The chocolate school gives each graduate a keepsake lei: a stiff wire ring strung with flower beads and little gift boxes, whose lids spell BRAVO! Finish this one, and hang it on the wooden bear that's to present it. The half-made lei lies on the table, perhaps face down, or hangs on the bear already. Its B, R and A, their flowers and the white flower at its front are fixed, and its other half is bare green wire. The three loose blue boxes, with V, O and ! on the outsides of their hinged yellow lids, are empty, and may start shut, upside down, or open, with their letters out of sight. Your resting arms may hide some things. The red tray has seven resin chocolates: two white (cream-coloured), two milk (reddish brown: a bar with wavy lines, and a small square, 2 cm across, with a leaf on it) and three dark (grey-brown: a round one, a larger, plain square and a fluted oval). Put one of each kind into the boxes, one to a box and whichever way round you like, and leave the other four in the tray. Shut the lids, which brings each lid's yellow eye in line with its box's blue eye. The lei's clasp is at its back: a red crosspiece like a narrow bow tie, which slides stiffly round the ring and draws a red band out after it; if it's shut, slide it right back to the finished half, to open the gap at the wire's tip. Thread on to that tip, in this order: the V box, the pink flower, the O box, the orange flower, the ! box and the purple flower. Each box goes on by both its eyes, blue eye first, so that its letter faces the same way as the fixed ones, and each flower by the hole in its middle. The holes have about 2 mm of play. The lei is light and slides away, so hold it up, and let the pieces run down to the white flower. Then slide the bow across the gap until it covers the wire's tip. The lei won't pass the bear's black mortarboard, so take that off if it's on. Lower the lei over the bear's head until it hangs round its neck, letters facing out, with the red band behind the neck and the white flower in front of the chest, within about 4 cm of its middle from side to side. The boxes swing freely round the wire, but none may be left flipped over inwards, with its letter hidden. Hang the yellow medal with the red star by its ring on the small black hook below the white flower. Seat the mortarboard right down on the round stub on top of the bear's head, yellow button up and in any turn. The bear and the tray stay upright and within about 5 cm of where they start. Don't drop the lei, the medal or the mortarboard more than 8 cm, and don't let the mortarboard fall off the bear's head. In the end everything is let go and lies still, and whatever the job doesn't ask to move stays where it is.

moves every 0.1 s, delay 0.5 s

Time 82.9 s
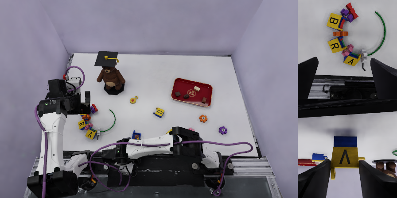C559 R484724325507590544401499517043 L420688353500582557600500500087

R501498491476496501500
R501496492469496502500
R501493492465496504500
R501492493464496504500
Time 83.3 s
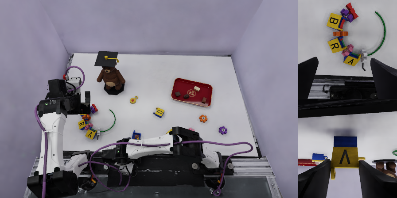C559 R484724325507590544401499517042 L420688353500582557600500500087

R501490494465496505500
R501490492465495505500
R501490490465495506500
R501490491464495506500
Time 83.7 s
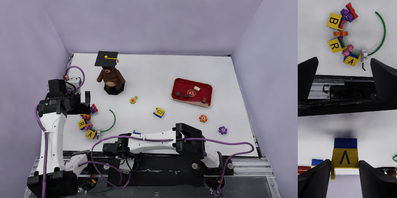C559 R484724325505595529401500517043 L420688353500582557600500500087

R499489491464495507500
R497492493466495507500
R496496494469496507500
R496499496476497506500
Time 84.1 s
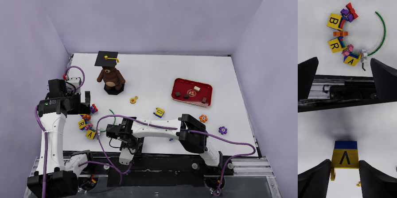C559 R485723327501600501402501518043 L420688353500582557600500500087

R495500500482499505500
R494500500488498504500
R494499499492498504500
R494501500494497504500
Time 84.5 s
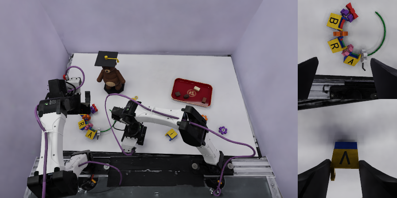C559 R486721330496596473402501518043 L420688353500582557600500500087

R494502502495497504500
R494506505495498504500
R494509508496499504500
R495511508496499503500
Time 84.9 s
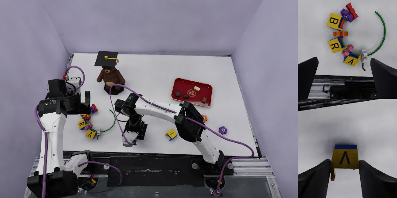C559 R486722332494592460402501519043 L420688353500582557600500500087

R495514509497499502500
R496514508498499502500
R496513506
R496511503
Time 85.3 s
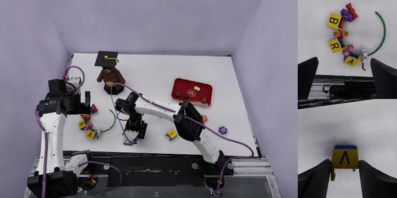C559 R486723332493591459402501518043 L420688353500582557600500500087

R496509502
R496509501498499502500
R496508501498499502500
R496508501498499502500
